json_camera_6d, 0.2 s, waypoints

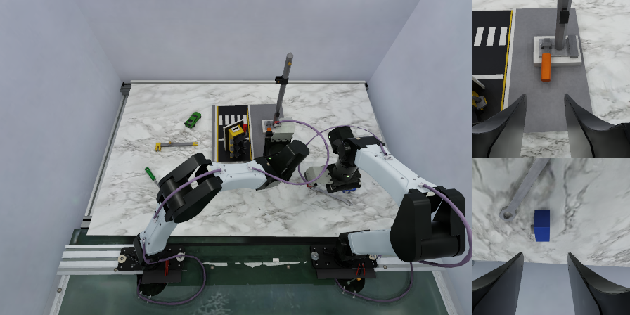R 380 81 836, 18 45 88, -15 -87 47, 45. L 133 -61 871, -1 -71 70, 100 -2 -1, 38. Camera 840, 0 -49 -87
{"right": {"position": [0.380, 0.081, 0.836], "rotation": [-0.972, 0.219, 0.085, -0.153, -0.867, 0.474], "gripper": 0.045}, "left": {"position": [0.133, -0.061, 0.871], "rotation": [-0.025, -0.700, -0.714, 1.000, -0.021, -0.014], "gripper": 0.038}}

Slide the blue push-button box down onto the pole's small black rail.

{"right": {"position": [0.381, 0.083, 0.839], "rotation": [-0.973, 0.214, 0.083, -0.150, -0.867, 0.476], "gripper": 0.045}, "left": {"position": [0.134, -0.061, 0.873], "rotation": [-0.021, -0.703, -0.711, 1.000, -0.017, -0.013], "gripper": 0.039}}
